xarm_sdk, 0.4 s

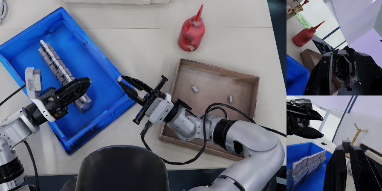R 284 -6 168, 47 82 32, 69 -57 45, 8. L 278 72 174, 52 -83 19, -56 -17 81, 29. Camera -1 0 861, 34 -6 -94, -1 -100 6
right.set_servo_cartesian([284.3, -6.5, 167.7, 54.9, -56.3, -179.2])
right.set_gripper_position(79)
left.set_servo_cartesian([277.7, 72.0, 173.6, 76.6, -33.5, 39.7])
left.set_gripper_position(304)

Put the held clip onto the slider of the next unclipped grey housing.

right.set_servo_cartesian([297.2, 12.1, 183.7, 44.5, -56.2, -170.2])
right.set_gripper_position(0)
left.set_servo_cartesian([282.3, 49.6, 182.4, 75.1, -30.9, 38.9])
left.set_gripper_position(317)
